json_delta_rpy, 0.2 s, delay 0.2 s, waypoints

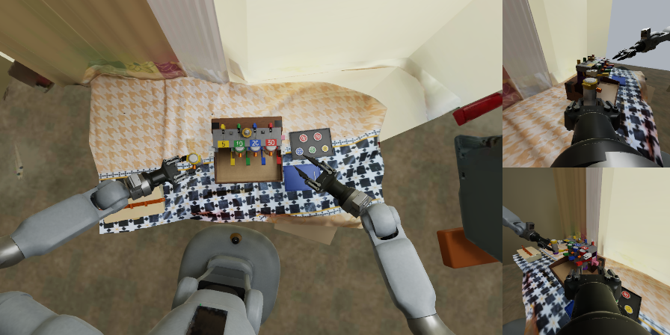R 507 -179 168, 49 80 -35, 85 -53 -1, 45. L 456 170 105, 57 -71 -41, -78 -62 0, 38. Camera 364 -40 1082, 10 2 -99, 18 -98 0

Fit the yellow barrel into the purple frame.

{"right": {"position": {"x": 0.0, "y": 0.3, "z": 0.1}, "rotation": {"roll": 0.3, "pitch": 0.1, "yaw": -0.1}, "grip": 0.45}, "left": {"position": {"x": -31.2, "y": -56.2, "z": 3.0}, "rotation": {"roll": -0.9, "pitch": -0.1, "yaw": 0.9}, "grip": 0.00}}
